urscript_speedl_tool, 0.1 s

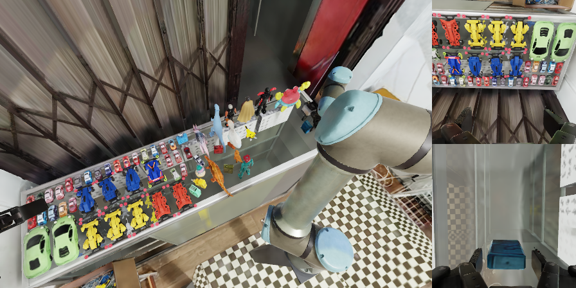R 457 844 578, 0 100 -1, -42 1 91, 64. L -423 465 85, -20 87 45, -90 1 -43, 88. Camera 897, 0 88 48, 100 0 0

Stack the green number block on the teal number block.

speedl(in_tool([0.023, 0.001, -0.105, 0.00, -0.01, -0.04]), a=5) # right
rq_move(67) # right
speedl(in_tool([0.000, 0.000, 0.000, 0.00, 0.00, 0.00]), a=5) # left
rq_move(0) # left
